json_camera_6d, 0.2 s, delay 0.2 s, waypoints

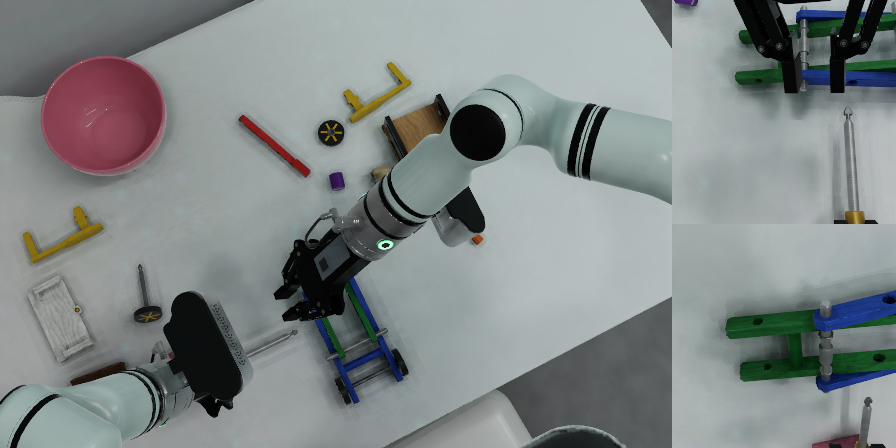R -50 86 877, -55 53 64, 36 85 -39, 20. L -124 159 900, 27 1 96, 47 87 -14, 11. Camera 949, 0 -23 -97
{"right": {"position": [-0.050, 0.086, 0.877], "rotation": [0.750, -0.017, 0.661, 0.361, 0.849, -0.387], "gripper": 0.020}, "left": {"position": [-0.124, 0.159, 0.900], "rotation": [0.844, -0.486, -0.227, 0.466, 0.874, -0.141], "gripper": 0.011}}

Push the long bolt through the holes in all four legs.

{"right": {"position": [-0.050, 0.086, 0.876], "rotation": [0.751, -0.020, 0.660, 0.362, 0.848, -0.386], "gripper": 0.020}, "left": {"position": [-0.110, 0.159, 0.909], "rotation": [0.857, -0.458, -0.234, 0.435, 0.889, -0.146], "gripper": 0.000}}
